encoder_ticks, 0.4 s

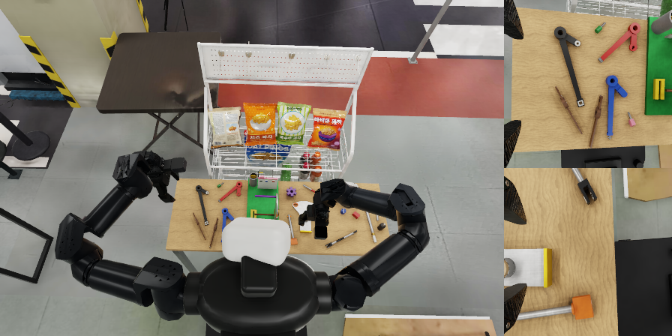R joints 81 -124 -50 -107 29 -28 50, 346 -258 46, -3 0 -100, 6 100 0, 69. L joints -64 73 -61 -111 7 36 -85, 429 317 224, -1 -26 -96, -100 3 0, 94. Camera -112 20 1347, 50 -1 -86, 0 -100 1
2968,642,1480,836,2378,1728,2620,69,1319,2881,1358,785,2132,2453,1076,94

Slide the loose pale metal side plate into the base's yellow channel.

2973,617,1474,832,2366,1745,2628,69,1319,2881,1358,785,2132,2453,1076,94
